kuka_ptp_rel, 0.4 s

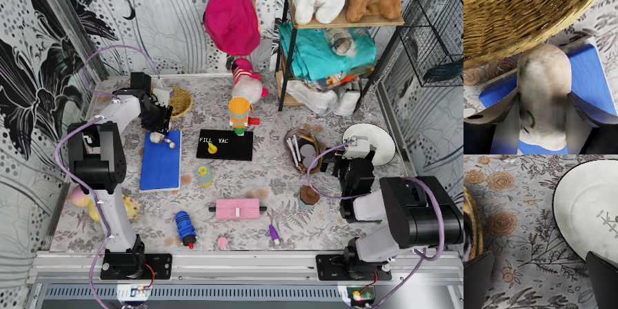R joints 1 89 9 65 8 0, 340 -326 47, 96 -13 -26, -12 -99 4, 90. L joints -1 119 90 -38 11 18, 454 287 44, 39 -18 -90, -36 -93 3, 36. Camera -117 6 852, 50 3 -86, 1 -100 -3

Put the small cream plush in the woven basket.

L: PTP_REL {A1 -1.38, A2 3.92, A3 13.54, A4 0.11, A5 -11.76, A6 -16.43}
L: GRIP(0.0)
